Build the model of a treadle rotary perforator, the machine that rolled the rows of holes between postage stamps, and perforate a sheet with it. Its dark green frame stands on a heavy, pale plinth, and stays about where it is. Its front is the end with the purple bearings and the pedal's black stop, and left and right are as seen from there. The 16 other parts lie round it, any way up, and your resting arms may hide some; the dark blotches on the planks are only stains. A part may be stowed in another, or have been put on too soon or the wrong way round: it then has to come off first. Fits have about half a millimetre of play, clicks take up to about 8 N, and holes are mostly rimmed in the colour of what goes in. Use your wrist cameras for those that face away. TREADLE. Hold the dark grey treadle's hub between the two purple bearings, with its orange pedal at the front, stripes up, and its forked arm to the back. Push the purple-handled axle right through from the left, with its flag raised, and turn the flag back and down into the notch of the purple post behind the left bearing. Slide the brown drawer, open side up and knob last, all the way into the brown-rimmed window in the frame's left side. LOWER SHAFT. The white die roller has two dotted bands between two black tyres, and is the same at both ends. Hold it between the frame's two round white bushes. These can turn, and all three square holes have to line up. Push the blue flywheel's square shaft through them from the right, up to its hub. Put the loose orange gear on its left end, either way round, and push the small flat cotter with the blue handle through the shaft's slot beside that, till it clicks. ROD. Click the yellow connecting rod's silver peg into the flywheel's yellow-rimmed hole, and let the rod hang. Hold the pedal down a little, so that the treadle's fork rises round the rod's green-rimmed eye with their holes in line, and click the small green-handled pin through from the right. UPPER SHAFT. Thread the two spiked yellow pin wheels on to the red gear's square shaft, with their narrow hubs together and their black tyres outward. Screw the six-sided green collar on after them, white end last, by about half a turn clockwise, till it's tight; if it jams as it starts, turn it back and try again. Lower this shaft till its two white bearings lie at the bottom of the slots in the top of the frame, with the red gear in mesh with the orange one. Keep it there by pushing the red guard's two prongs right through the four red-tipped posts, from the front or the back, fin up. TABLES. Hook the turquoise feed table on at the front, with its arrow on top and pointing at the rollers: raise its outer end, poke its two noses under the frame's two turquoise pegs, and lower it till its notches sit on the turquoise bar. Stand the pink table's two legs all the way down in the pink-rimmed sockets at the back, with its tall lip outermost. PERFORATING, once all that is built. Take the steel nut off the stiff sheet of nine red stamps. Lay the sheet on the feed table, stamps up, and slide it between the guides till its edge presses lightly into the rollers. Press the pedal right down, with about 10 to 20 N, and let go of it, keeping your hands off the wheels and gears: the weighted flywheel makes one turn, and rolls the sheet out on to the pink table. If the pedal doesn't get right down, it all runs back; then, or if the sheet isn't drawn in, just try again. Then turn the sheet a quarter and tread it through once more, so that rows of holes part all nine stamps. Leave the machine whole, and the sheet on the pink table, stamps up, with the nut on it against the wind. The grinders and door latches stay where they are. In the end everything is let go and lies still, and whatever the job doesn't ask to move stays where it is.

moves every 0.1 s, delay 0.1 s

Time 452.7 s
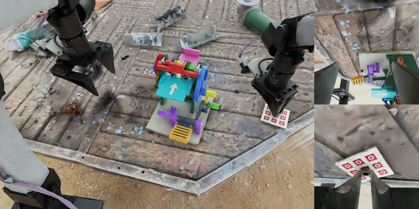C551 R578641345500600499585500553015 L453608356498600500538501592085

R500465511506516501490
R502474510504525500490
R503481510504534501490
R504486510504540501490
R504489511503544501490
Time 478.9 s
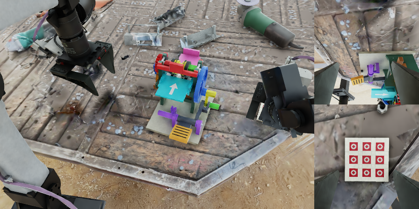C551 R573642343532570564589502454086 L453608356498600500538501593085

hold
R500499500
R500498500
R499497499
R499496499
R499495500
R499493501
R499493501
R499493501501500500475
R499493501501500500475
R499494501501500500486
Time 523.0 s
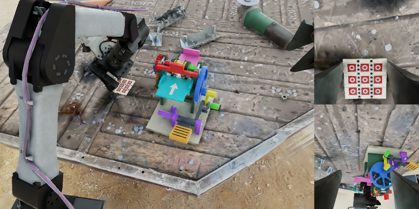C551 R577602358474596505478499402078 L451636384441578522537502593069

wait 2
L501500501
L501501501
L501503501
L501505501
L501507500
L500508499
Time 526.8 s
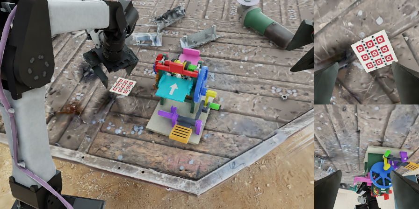C551 R577601358474596505478499402078 L455629381464589528574508567086

L500480490498551494500
L499480490502552496500
L500481492505552496500
L500482492508551498500
L501483494510549498500
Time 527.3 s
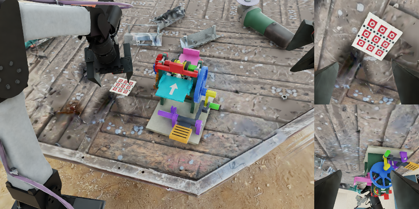C551 R577601358474596505478499402078 L455628377494592538600503509086

L502487497510541499500
L503490500510533499500
L504502503506522499500
L503511504501514499500
L506508504501509499500
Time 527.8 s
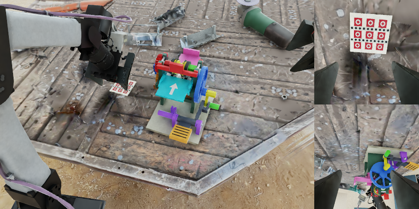C551 R577601358474596505478499402078 L456630375511589544595503469086

L508508503500507499500
L507502502501505499500
L506498502501505498500
L505497502501504498500
L505497502501504498500
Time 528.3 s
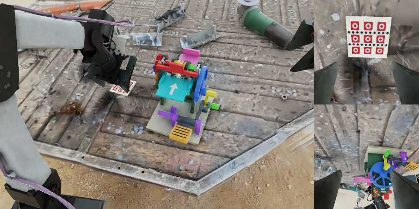C551 R577601358474596505478499402078 L457633376512590542594503466086

L504496502501504498500
L504496502502503498500
L504496502502503499500
L503496501
L501497500
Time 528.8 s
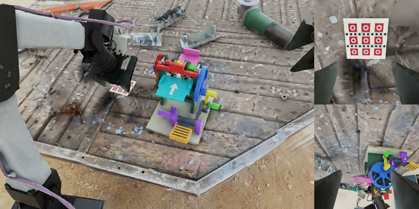C551 R577601358474596505478499402078 L457633376514589542593502463086

L501497501
L501497500
L501497500
L501497501
L500497501
L500497501
L500497501
L500497501
L500497501
L500497500
L500497501
L500497501
L500498501
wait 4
L500501501
L501502502
L502504504499500499500
L502507506
L502508507
L503511508
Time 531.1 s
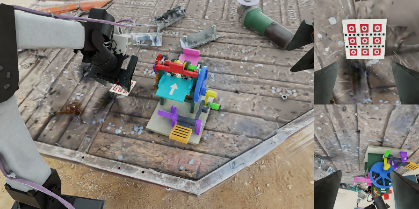C551 R577601358474596505478499402078 L458632376515589543593503462086

L503514508
L503515507
L503515505497500499500
L503514505
L503512505
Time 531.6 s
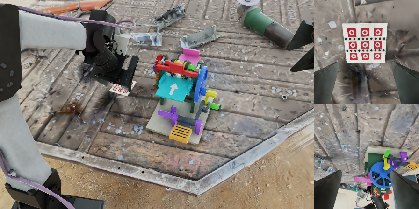C551 R577601358474596505478499402078 L458634378515589544593503462086

L502512504
L502512504
L502512504
L502513503
L502513503
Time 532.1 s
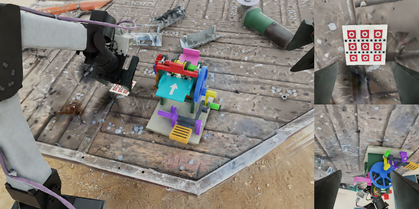C551 R577601358474596505478499402078 L459635378516589544593502462086

L501510502
L501507502
L501507502
L501507502
L500507501
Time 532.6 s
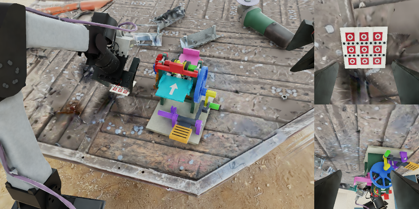C551 R577601358474596505478499402078 L459637379516589543592502462086

L500504501
L501502501
hold
L500502501
L500503501
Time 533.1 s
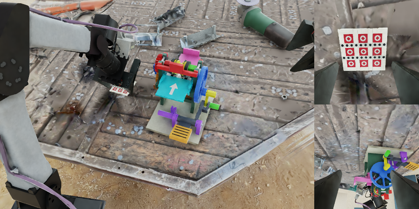C551 R577601358474596505478499402078 L459638379516589542592501462086

L500503500
hold
hold
L500502500
L500502500
L500502499
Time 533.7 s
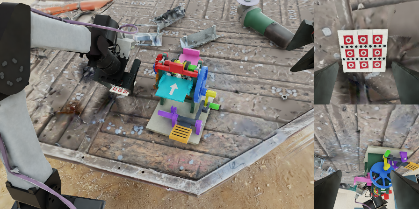C551 R577601358474596505478499402078 L459638379516589542592501462086

L500502499
hold
L499502499
L499502499
L500502499
L500501498
L499502499
L499501499
L500501499
L500501498
L499501499
L499501499
hold
L500501499
hold
hold
hold
L499501499
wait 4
L500500500
hold
hold
hold
L500500500500500500475
L500500500500500500476
L500500499500500500485
L501500499500500500493
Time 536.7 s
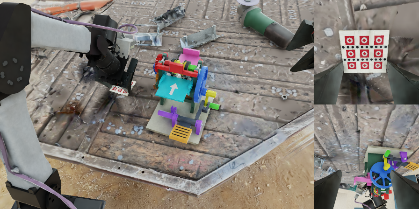C551 R577601358474596505478499402078 L459639379516589542593501462069

L500500499500500500493
L500500499500500500493
L502484505503500499490
L503467511507500498490
L505455506506498497490
L507443502506497495490
L513427491505496493490
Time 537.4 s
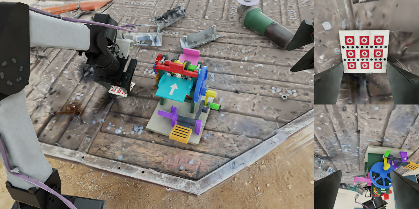C551 R577601358474596505478499402078 L458637377515591538593500463069

L518418481505495492490
L524416470503495490490
L527418464502494489490
L530425459501494489490
L534430456501495489490
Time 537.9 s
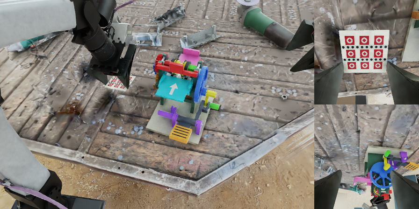C551 R577601358474596505478499402078 L463616363517594530594493467069

L538440455503496492490
L541448456505496495490
L550473455504499501504
L556495455504501506490
L553504471509500507493
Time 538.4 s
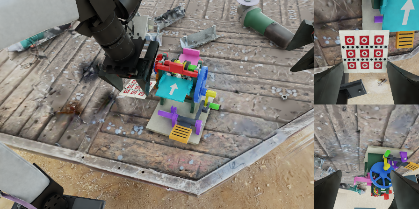C551 R577601358474596505478499402078 L483599338521595523592488463069

L547506489514496507493
L529504514516493504493
L515500529515493502490
L505496529511494500490
L503496524508496499490
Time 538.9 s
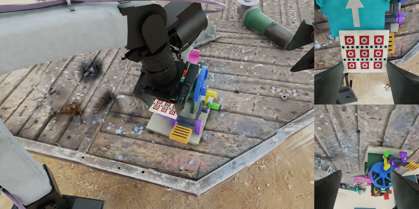C551 R577601358474596505478499402078 L498606332514594531591500459069

L501495518506496499504
L500494515505497499500
L499494512504497499490
L499494512504497499490
L499494512504497499490
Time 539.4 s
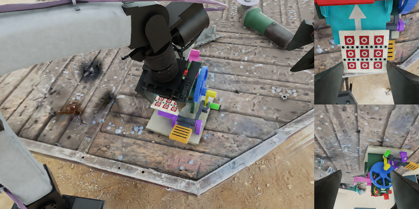C551 R577601358474596505478499402078 L499606334513593533592501460069

L499494512504497499504
L499494510504498499500
L500494507503499499490
L501494504
L502495502
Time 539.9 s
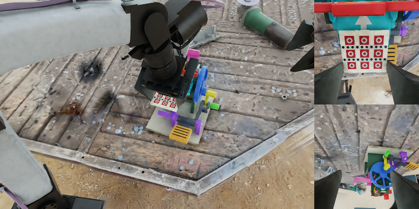C551 R577601358474596505478499402078 L499606337513593536593502462069

L501497500501500500504
hold
L500499499500500500490
hold
hold
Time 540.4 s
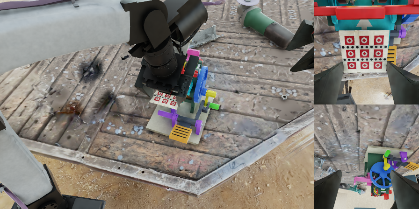C551 R577601358474596505478499402078 L499605338513592537593502463069

hold
L501499499500500500504
L501499499500501500490
L500500498500500500493
L500501498500500500493
L500501498500500500493
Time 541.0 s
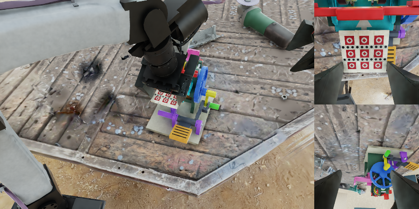C551 R577601358474596505478499402078 L499605338513592537593502463069

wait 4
L499502500
L499503500499500500490
L499504500
L499506500
L500506500498501500504
L499506499498501501490
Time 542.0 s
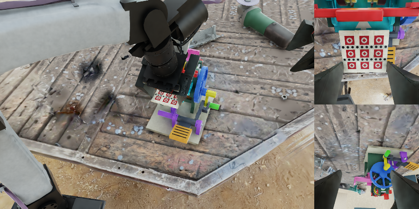C551 R577601358474596505478499402078 L499605338513592538593502463069

L499506499498501501493
L499506500498501501493
L499506500498501501493
L500506501
L500506501
L500505501
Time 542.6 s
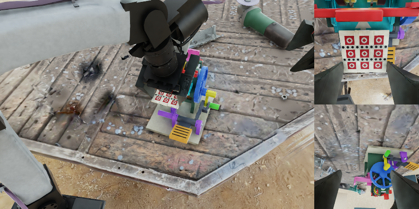C551 R577601358474596505478499402078 L499605338513592537593501463069

L500504502
L500504502
L500504503
L500503503
L501502503
L502500503
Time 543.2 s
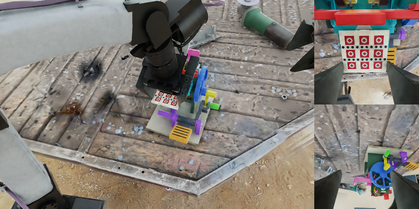C551 R577601358474596505478499402078 L499606338513592536593502463069

L502500503
L502499503
L502499504
L502499504
L502499504
L502499504
L502499504
